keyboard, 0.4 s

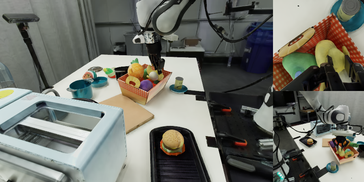R 103 309 754, 20 97 16, 38 7 -92, 26. Camera 431, -2 49 87, 100 4 0

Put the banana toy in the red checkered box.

> w1 x26
